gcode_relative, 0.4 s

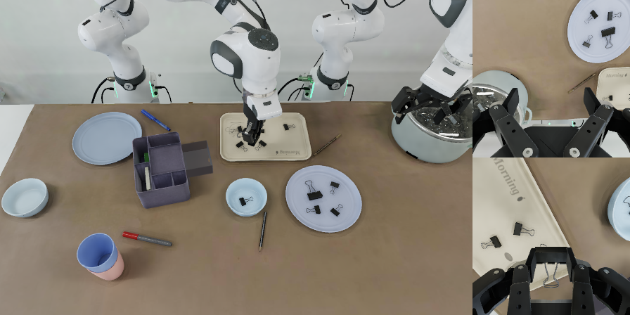R 411 56 105, 2 0 -100, 88 -47 1, 41. L 529 423 307, -6 3 -100, -7 -100 -3, 88. Camera 1041 -33 886, -58 3 -81, 3 100 2

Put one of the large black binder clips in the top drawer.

T1 G91 G1 X22.3 Y-84.7 Z11.3 A0.0 B0.1 C23.6 S1.0
T2 G91 G1 X0.0 Y0.0 Z0.0 A0.0 B0.0 C0.0 S87.6
